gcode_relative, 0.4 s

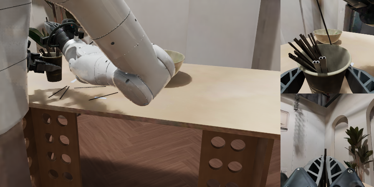R 442 132 252, 50 80 35, 85 -53 1, 3. L 433 118 103, 66 -71 -26, -74 -68 0, 63. Camera -513 -510 450, 88 29 -38, 31 -95 0

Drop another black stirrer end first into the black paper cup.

T1 G91 G1 X0.3 Y-3.5 Z-18.2 A-0.1 B0.0 C-0.1 S1.2
T2 G91 G1 X0.0 Y0.0 Z0.0 A0.0 B0.0 C0.0 S56.3
